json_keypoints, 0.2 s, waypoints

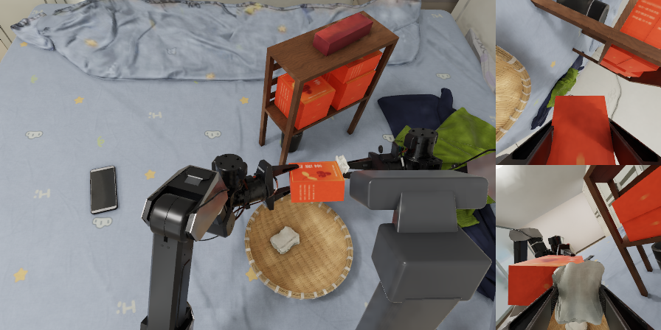R 393 -79 215, 6 99 -12, 86 -12 -50, 42. L 381 50 208, 34 -93 -12, 52 8 85, 49. Camera 0 194 876, 53 -4 -85, -4 -100 2
{"right": {"points": [385.6, -198.3, 229.7, 366.6, -75.8, 231.0, 419.7, -83.0, 199.8]}, "left": {"points": [340.3, 161.9, 223.1, 399.3, 52.8, 237.3, 363.4, 47.5, 178.9]}}

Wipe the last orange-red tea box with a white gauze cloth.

{"right": {"points": [380.4, -191.8, 231.7, 378.9, -71.8, 222.5, 396.1, -74.0, 212.5]}, "left": {"points": [340.3, 161.7, 223.2, 387.9, 50.9, 219.4, 374.5, 48.9, 197.4]}}
